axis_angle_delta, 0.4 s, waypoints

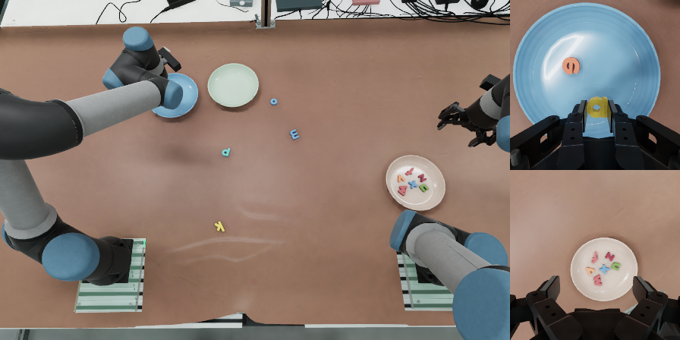R 330 -518 255, 0 1 -100, -58 -82 0, 85. L 592 383 69, 0 0 -100, -74 -68 0, 24. Camera -50 36 1046, 33 2 -94, 0 -100 -2

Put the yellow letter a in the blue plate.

right position: 0.0 0.0 0.0; gripper: 8.5
left position: 1.1 2.0 -3.8; rotation: 0.07 0.20 0.98 2.5; gripper: 0.0
